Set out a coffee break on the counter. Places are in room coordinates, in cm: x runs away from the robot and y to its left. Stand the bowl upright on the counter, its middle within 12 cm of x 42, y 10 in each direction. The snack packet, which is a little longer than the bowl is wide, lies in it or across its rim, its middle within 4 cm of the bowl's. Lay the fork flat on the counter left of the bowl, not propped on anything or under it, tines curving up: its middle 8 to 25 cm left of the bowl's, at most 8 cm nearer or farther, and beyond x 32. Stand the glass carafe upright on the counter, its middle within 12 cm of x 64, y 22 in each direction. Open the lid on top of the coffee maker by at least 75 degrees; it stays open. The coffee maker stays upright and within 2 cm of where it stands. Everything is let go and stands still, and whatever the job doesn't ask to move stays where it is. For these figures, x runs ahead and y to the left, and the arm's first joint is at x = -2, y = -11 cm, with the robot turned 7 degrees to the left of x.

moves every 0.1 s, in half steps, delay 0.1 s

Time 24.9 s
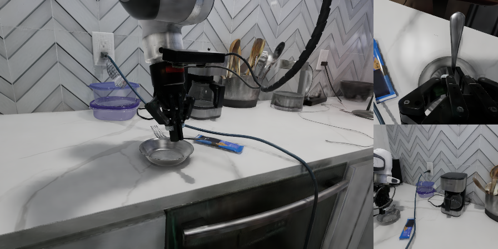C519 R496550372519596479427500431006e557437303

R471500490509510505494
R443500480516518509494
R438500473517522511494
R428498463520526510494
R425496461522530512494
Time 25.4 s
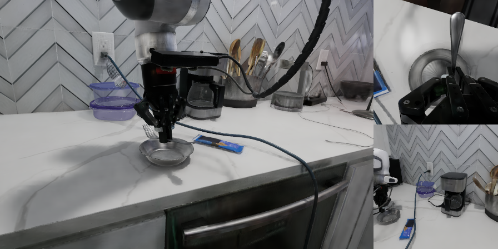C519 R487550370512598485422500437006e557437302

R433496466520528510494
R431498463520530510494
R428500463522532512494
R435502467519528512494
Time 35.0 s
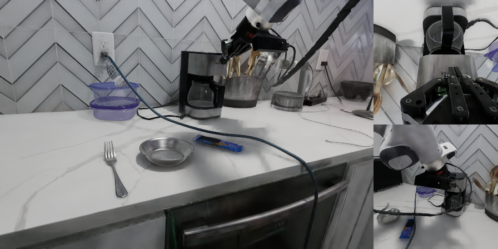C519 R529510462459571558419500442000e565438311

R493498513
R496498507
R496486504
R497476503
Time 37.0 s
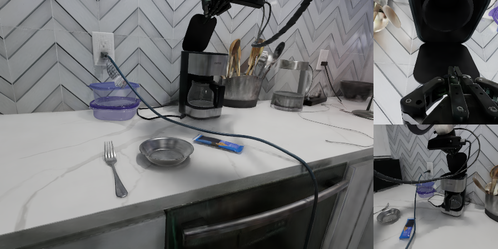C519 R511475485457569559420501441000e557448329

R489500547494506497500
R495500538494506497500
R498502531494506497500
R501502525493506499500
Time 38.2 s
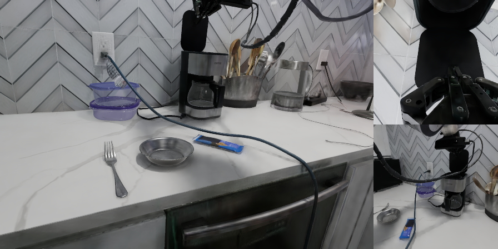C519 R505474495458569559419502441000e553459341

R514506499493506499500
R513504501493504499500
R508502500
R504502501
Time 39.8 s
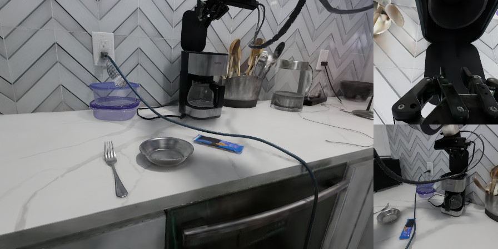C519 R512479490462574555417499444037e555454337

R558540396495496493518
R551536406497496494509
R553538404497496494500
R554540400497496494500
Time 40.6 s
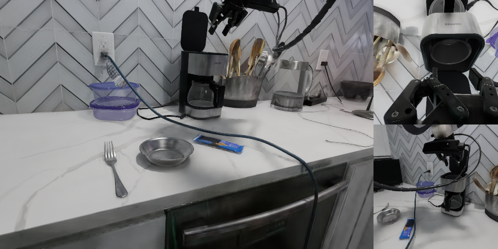C519 R526487470466580549417499444055e563442320

R549570414497496494500
R539560428498496496500
R531570439498496496500
R523580451497496494500
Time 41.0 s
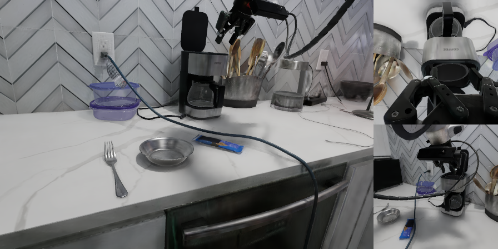C519 R531496463468583545417499444055e565439314

R519594458497496494500
R514580467500498494500
R513582474500498494500
R510584480500496494500
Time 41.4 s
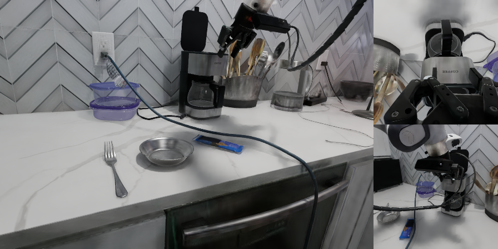C519 R532508459470586542417498444055e565439314

R509586484500496494500
R509582490500496494500
R507560493
R504550493
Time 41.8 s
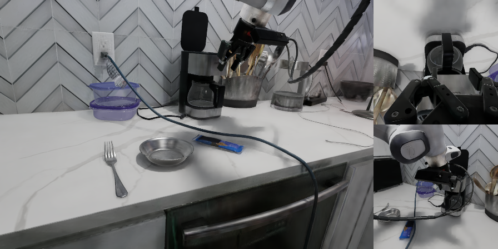C519 R534519458472588539418499443055e564440315

R501540493503498500500
R501538493
R501536493
R501532493504498501500
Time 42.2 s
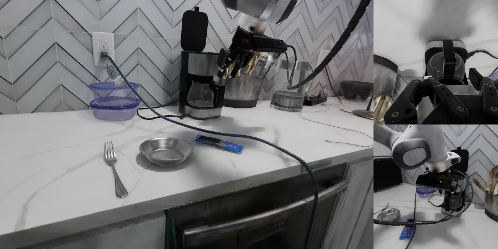C519 R534523458473589538418500443055e563441317

R501530493
R501528493
R501528493504498501500
R502526491
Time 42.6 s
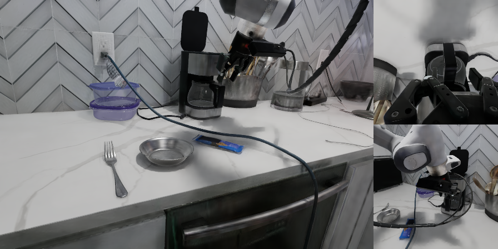C519 R534527458474589537418500443055e563441318

R501520493
R501514493
R501510493
R501508493
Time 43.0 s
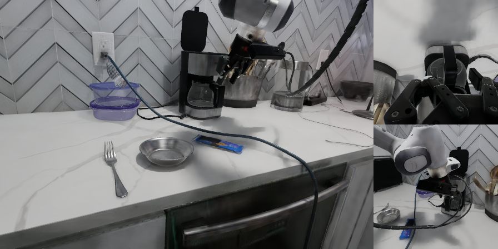C519 R534528457474589537418500443055e563441319

R501508493
R501508490
R501504490
R501498490
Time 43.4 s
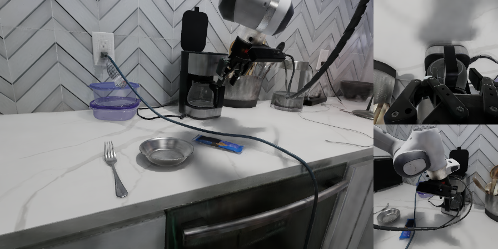C519 R534530458473588539418501443055e563441318

R501492493
R501490493
R501492496
R503498497
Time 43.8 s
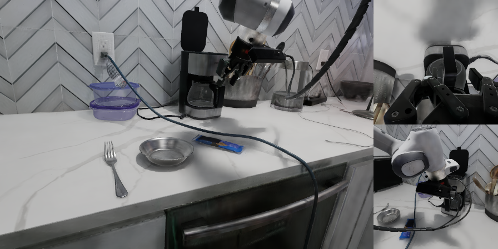C519 R534529457473588539418501442055e563441318

hold
R501504501
hold
hold
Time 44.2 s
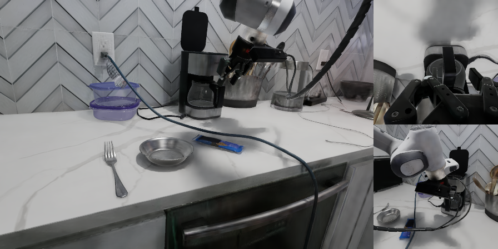C519 R534529456473588539418500442055e563441317

hold
hold
hold
hold
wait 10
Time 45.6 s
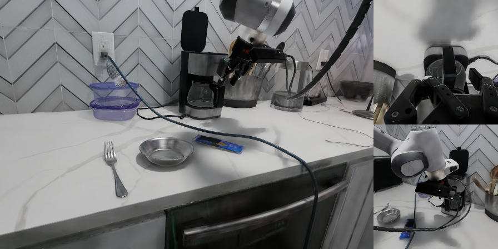C519 R534529456473588539418500442055e563441317

hold
hold
hold
hold
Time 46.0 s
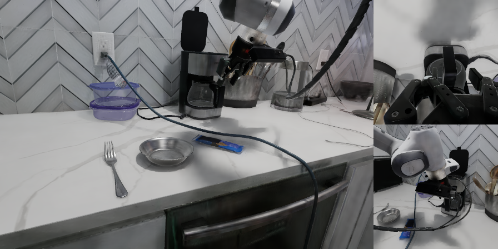C519 R534529457473588539418500442055e563441318

hold
R495522509
R491538519
R490540520
R487544526
R486538527
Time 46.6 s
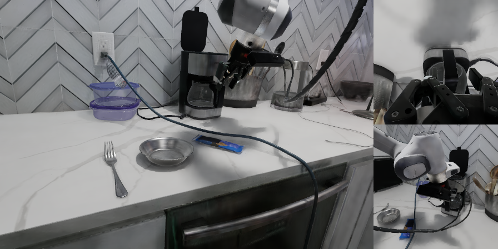C519 R533534458473589537418499442055e561443321

R484532526
R487524523
R490520520
R492516520
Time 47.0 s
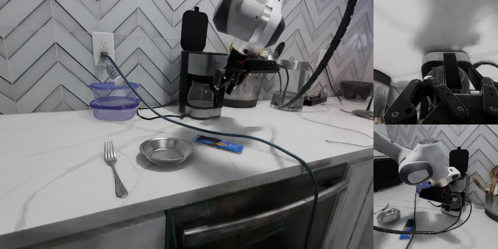C519 R532539460473589536418499442055e559445324

R495510517
R495506514
R498502511
R499498510
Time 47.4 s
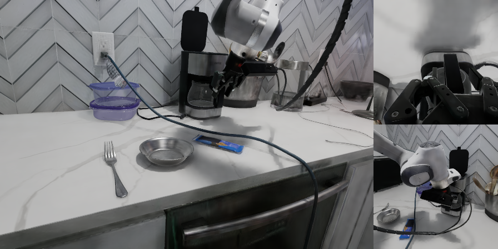C519 R531541461473589536418499442055e558446325

R499498510
R499498510504500501460
R500500506503500500460
R502500504503500500460
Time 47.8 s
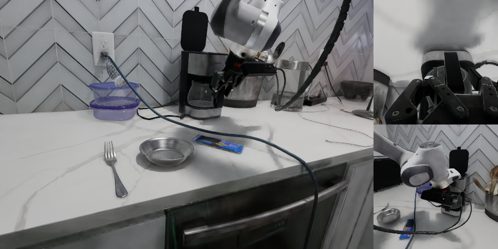C519 R531541462473588538418500442043e558446326

R501500501501500499460
R500500500500500500466
R501500499500500500473
R501500499500500500473
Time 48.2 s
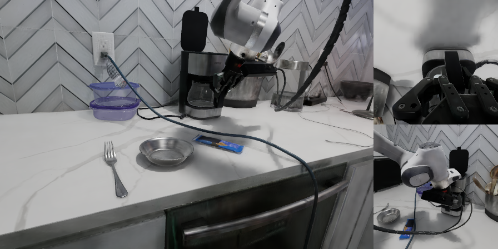C519 R531541462473588539418500442027e559446326

R501500499500500500473
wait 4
R501490499
R501480499
R501480499
R501480499
R501480499
R501480499
R500482497
R500486494
R500490492
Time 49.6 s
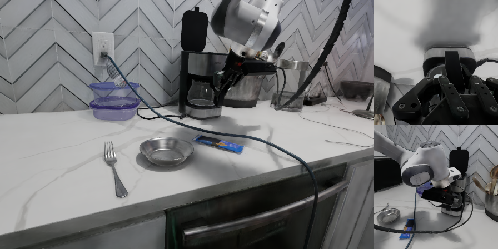C519 R531539463473588540419501442027e559446326

R500496492
R501500493
R501502496
R501504496
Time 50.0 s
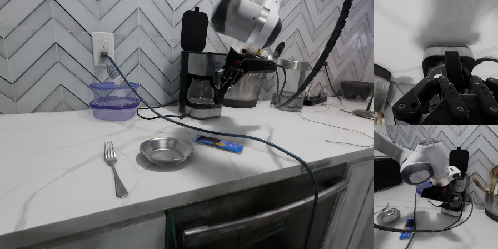C519 R531538462473588539419500442027e559445325

R501504499
hold
hold
R516502474
R533502449
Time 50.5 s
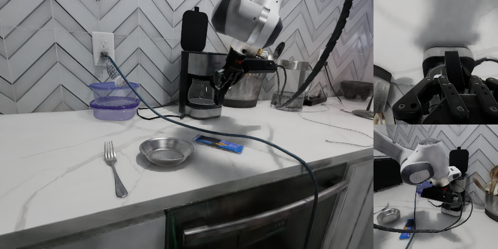C519 R531538462473588538418500442027e560445324

R549500426
R545494430
R549490426
R551490421507496498490
